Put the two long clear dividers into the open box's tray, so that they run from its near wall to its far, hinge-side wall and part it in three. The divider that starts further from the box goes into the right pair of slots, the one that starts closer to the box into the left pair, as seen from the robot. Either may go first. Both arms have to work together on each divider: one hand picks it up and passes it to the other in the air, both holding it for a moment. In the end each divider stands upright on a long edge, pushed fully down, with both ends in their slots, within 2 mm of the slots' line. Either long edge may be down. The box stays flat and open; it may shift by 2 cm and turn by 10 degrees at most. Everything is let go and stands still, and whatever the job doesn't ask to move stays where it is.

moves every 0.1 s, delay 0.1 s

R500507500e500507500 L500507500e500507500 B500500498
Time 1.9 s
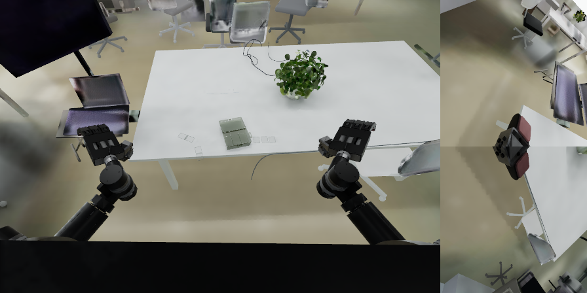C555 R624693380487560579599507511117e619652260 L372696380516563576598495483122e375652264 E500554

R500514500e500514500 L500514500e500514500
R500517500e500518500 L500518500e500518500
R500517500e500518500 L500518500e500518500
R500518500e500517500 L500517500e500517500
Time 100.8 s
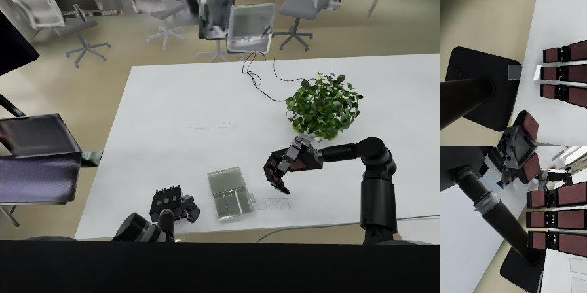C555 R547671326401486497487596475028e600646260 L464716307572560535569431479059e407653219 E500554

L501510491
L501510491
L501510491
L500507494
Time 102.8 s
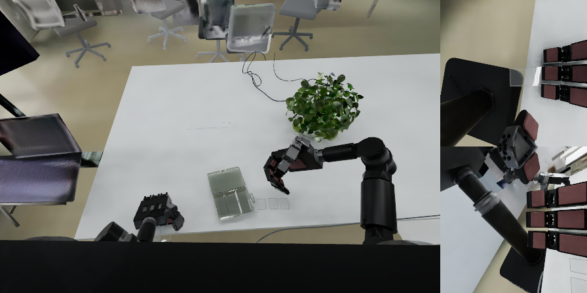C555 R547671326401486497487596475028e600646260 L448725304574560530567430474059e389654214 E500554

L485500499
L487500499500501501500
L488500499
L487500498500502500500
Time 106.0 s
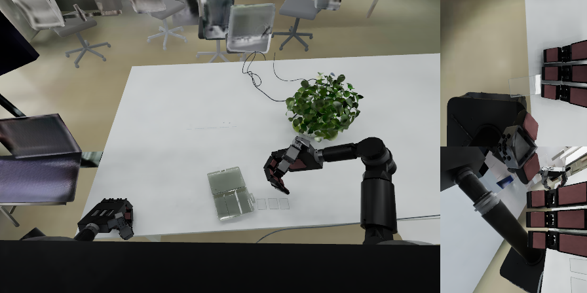C555 R547671326401486497487596475028e600646260 L401725297578560516561431461060e340638210 E500554

L493494499
L498488499
L500486500
L500487500
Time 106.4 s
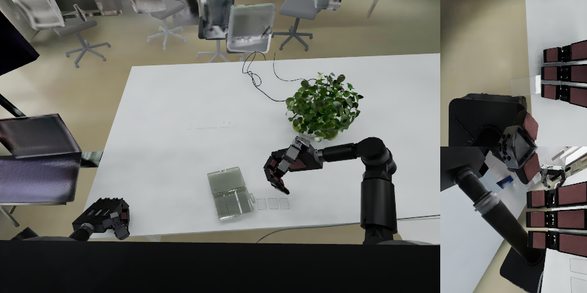C555 R547671326401486497487596475028e600646260 L399721297578560516561431462060e338636209 E500554

L498494498503496505500
L496500496506491510500
L498502493506490511500
L499503493506490511500
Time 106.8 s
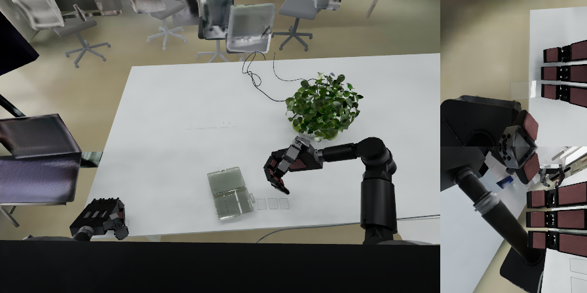C555 R547671326401486497487596475028e600646260 L397719296569567527571440463060e345639203 E500554

L499503493506490510500
L498503493506490511500
L498503494506490511500
L500503494506490510500
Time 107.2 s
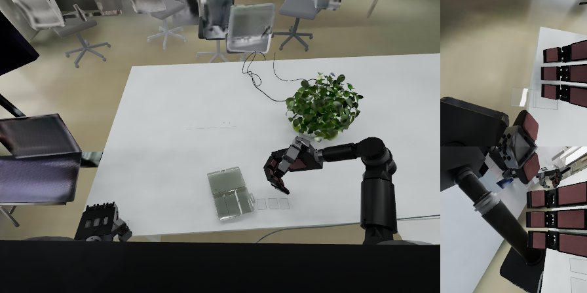C555 R547671326401486497487596475028e600646260 L395721294551574544586458471060e363643195 E500554

L498503494506490511500
L498503495506491511500
L501501497503495506500
L501501498503496506500
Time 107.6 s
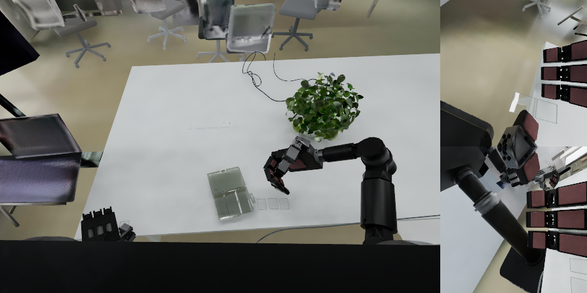C555 R547671326401486497487596475028e600646260 L394722292533575557594474481060e378647194 E500554

L497502497505493508500
L499502497504494507500
L499501498503495506500
L499501498503495506500
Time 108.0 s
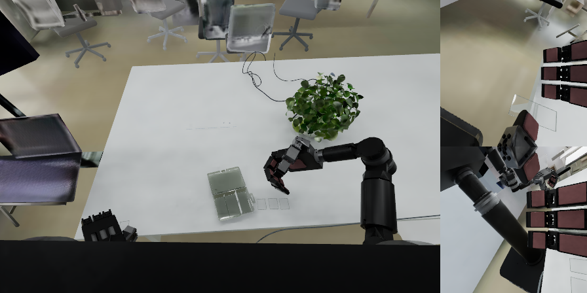C555 R547671326401486497487596475028e600646260 L392723290519574564598485488060e386649197 E500554

L499501498503495506500
L499501498503495505500
L499501499503496504500
L499501499502497505500
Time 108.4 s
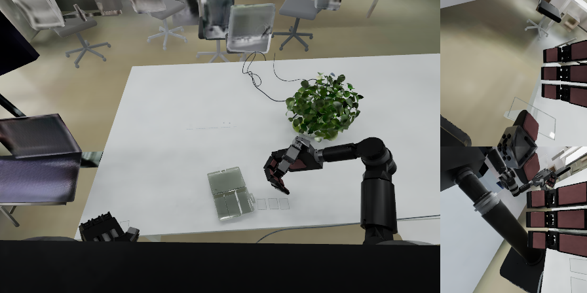C555 R547671326401486497487596475028e600646260 L391723289508572569600493495060e393650200 E500554

L499501499502497504500
L500500499502497503500
L499500499502497504500
L499501499502497504500
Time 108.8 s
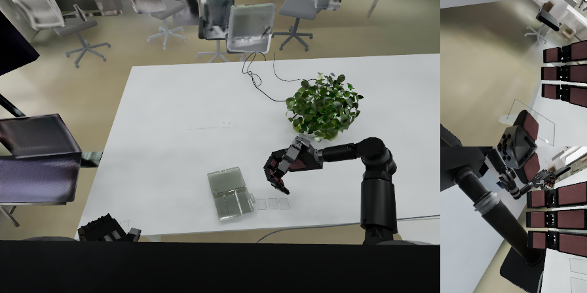C555 R547671326401486497487596475028e600646260 L391724289500570572600500500060e398651204 E500554

L500500499502497503500
L500500499502497503500
L499501499502497504500
L499500500502497504500
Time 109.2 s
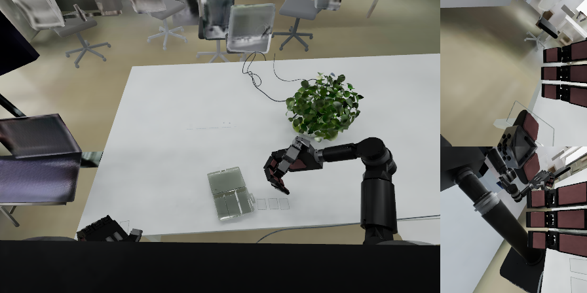C555 R547671326401486497487596475028e600646260 L390724288493567574600505505060e402652208 E500554

L499500500502497503500
L499501499502497503500
L500500499501498503500
hold
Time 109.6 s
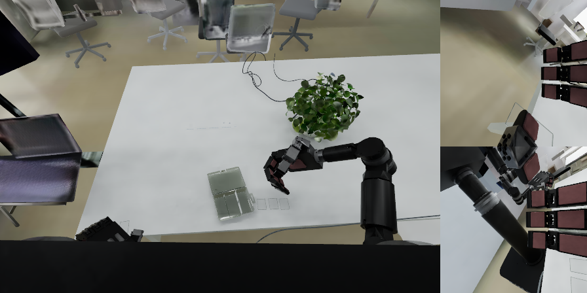C555 R547671326401486497487596475028e600646260 L390725287486564575599510510060e407652213 E500554

hold
hold
hold
L504503500500497500500
L507505499500494500500
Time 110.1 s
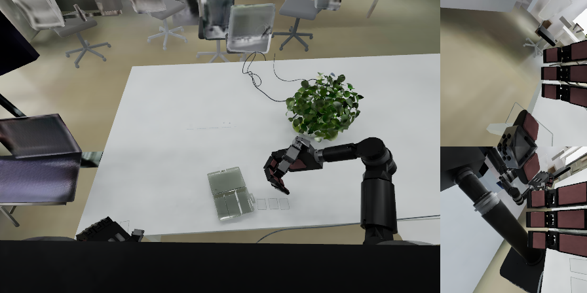C555 R547671326401486497487596475028e600646260 L390725287484564575599510512060e409652214 E500554

L508504499500495500500
L507504499500496500500
L506504499500496500500
L506503499500496500500
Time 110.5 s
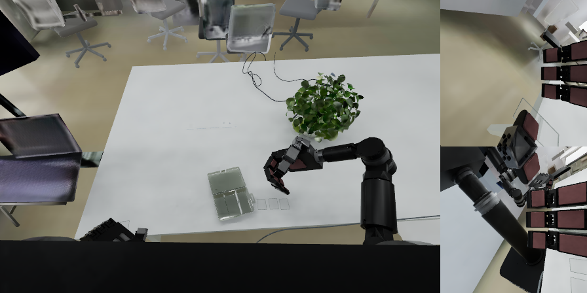C555 R547671326401486497487596475028e600646260 L393727286479564574598510519060e416651221 E500554

L505503499500497500500
L505503500500497500500
L505502500
L504502500500498500500
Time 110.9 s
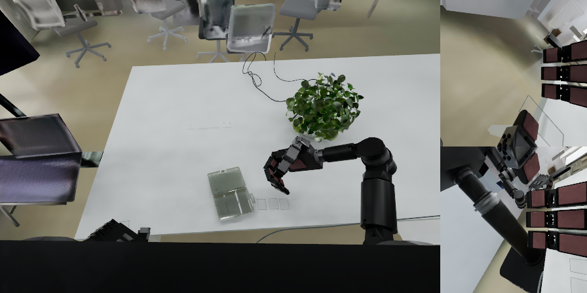C555 R547671326401486497487596475028e600646260 L395729286475564573597510524060e422650227 E500554

L502501499
L501501501
L500503500
L500503500
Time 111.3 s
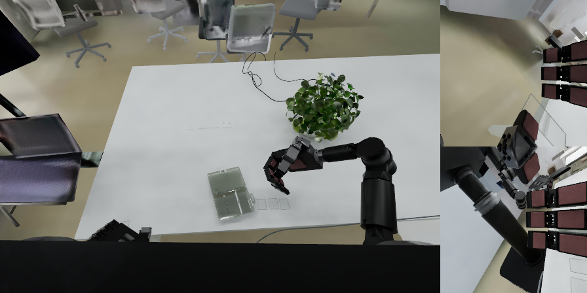C555 R547671326401486497487596475028e600646260 L396730286474564572596510525060e425649230 E500554

L500502500
L501502500
L501502500
L500501501e500500507
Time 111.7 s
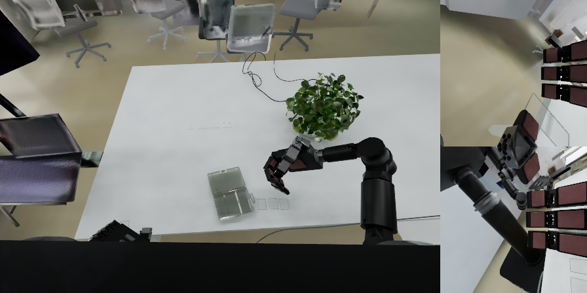C555 R547671326401486497487596475028e600646260 L396731286474564572596510525060e427648233 E500554

L500502500
L500502501
hold
L500501500
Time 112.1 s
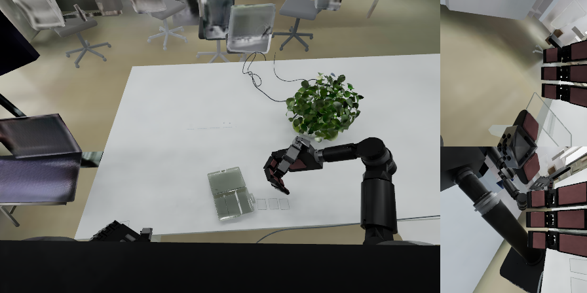C555 R547671326401486497487596475028e600646260 L396732286474564572596510525060e429647235 E500554

L500502500
L500501501
L500501501
L500502500
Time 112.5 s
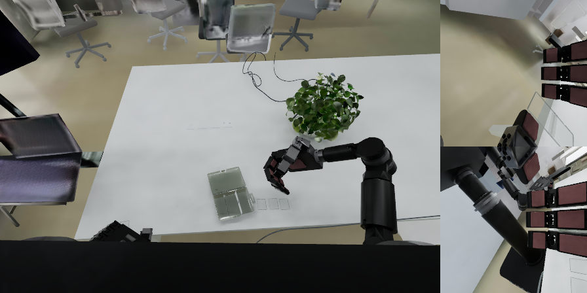C555 R547671326401486497487596475028e600646260 L396733286474564572596510525060e431646237 E500554

hold
L501499501500500501474
L501499501500500501474e496502501
Le496502500
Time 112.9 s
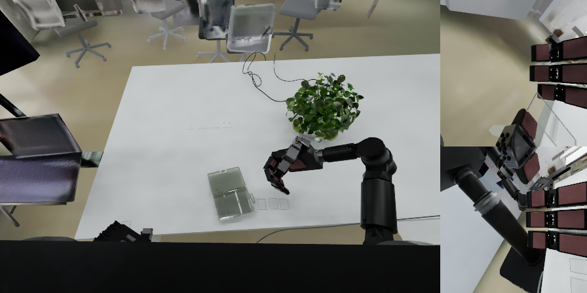C555 R547671326401486497487596475028e600646260 L396733286474564572596510525034e432646238 E500554

hold
hold
hold
hold
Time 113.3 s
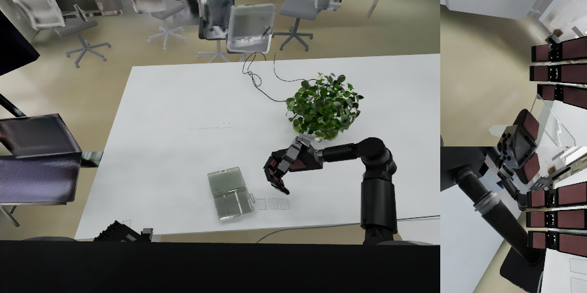C555 R547671326401486497487596475028e600646260 L396733286474564572596510525033e431646238 E500554

hold
hold
hold
hold
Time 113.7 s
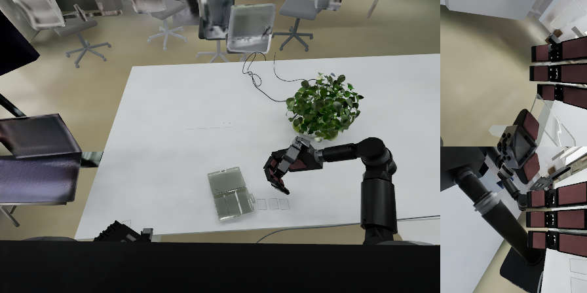C555 R547671326401486497487596475028e600646260 L396733286474564572596511525033e431646238 E500554

hold
hold
R499500500 L500494500
L500488501
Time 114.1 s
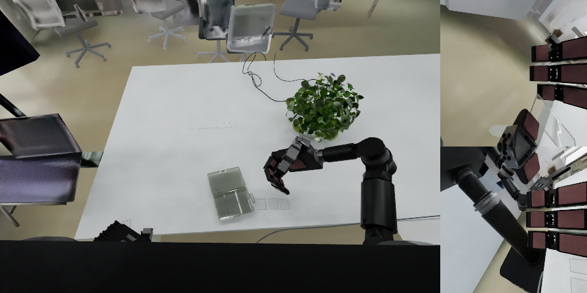C555 R547671326401486497487596475028e600646260 L396733286474564572596511525033e430647238 E500554

R498498500 L501485501e461514479
R498499500e499502501 L501485501e453523472
R498505500 L494486499e467514477
R498504500 L498488499
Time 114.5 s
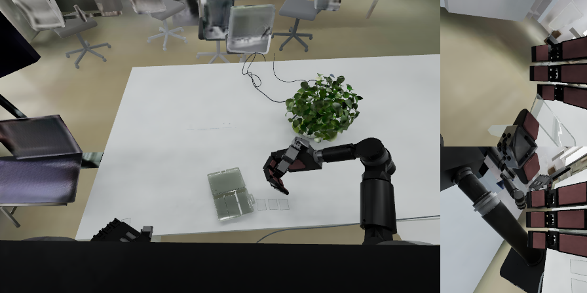C555 R548671330401486497487596475028e601646263 L398728291474564572596511525034e421651236 E500554

R499503500 L500491499
R499503500 L503492502500502499500
R498504500 L505492506500503499500
R498502500 L505492507500503500500e498500492
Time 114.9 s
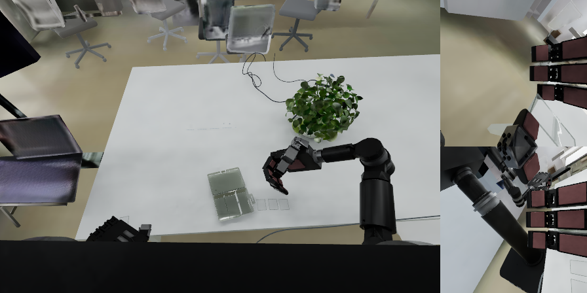C555 R548671330401486497487596475028e601646263 L399723292476564573597510523033e415652232 E500554

R498501500 L506491507500503500500e500499492
R498502500 L506492505500503500500
R498502500 L505492506500503500500
L506492506500503499500
